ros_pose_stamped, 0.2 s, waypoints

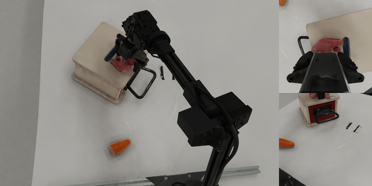R 365 130 133, 0 0 -100, 73 68 0, 55. Camera -2 249 766, 38 -20 -90, -8 -98 18
pose: {position: {x: 0.3652, y: 0.1296, z: 0.1328}, orientation: {x: -0.398, y: -0.918, z: -0.001, w: 0.003}}
gripper: {position: 0.0549}

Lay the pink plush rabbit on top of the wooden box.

pose: {position: {x: 0.3648, y: 0.1297, z: 0.1691}, orientation: {x: -0.398, y: -0.917, z: 0.000, w: 0.003}}
gripper: {position: 0.0560}
